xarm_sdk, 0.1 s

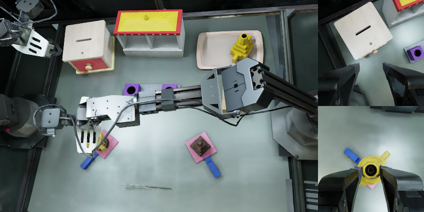R -71 171 137, -5 51 -86, 100 9 0, 24. L 164 276 231, 39 -18 -90, -43 -90 0, 40. Camera -241 -192 854, 33 20 -92, 7 -98 -18
right.set_servo_cartesian([-71.4, 171.0, 136.9, -179.9, -30.7, 94.9])
right.set_gripper_position(320)
left.set_servo_cartesian([164.5, 276.2, 231.3, -179.8, -25.3, -25.3])
left.set_gripper_position(538)

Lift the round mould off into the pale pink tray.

right.set_servo_cartesian([-72.4, 169.8, 154.1, -179.9, -29.5, 94.9])
right.set_gripper_position(163)
left.set_servo_cartesian([164.5, 276.3, 231.1, -179.7, -25.2, -25.4])
left.set_gripper_position(540)
